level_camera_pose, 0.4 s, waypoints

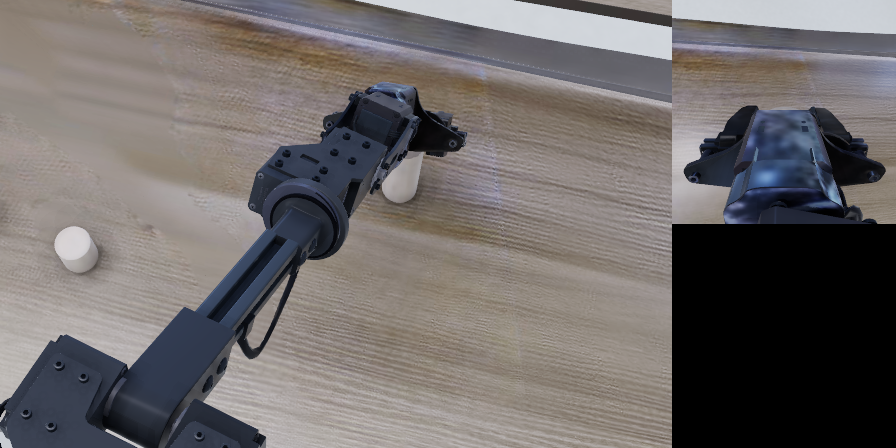R 55 733 380, 29 77 56, 95 -17 -26, 41. Camera 836, 0 93 38, 100 0 0
R514683345529577556595483474041

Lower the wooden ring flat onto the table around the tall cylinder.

R513684343535567566593485465034
